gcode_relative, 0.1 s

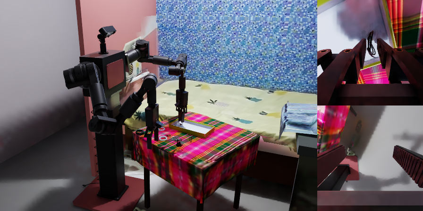R 451 -434 137, 2 0 -100, -1 -100 0, 86. L 444 159 45, 0 0 -100, -81 59 0, 22. Camera 930 -1681 847, -32 88 -34, 94 34 0

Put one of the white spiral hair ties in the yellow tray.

T2 G91 G1 X-0.3 Y0.6 Z8.1 A0.0 B0.0 C0.0 S23.1
